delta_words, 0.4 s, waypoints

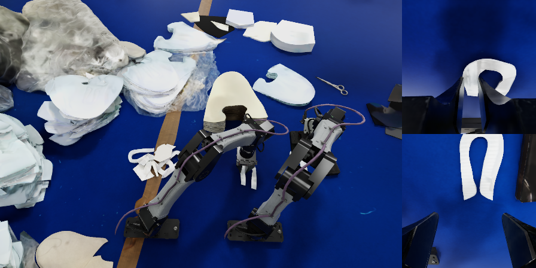R 402 870 441, 0 97 23, 100 1 -3, 86. L 171 949 428, -1 100 2, 99 1 -11, 19. Camera 969, -1 84 54, 100 1 0

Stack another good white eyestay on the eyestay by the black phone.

R right 0 tipaway 0 open 1 L down 5 near 6 tipnear 1 tipleft 1 close 19
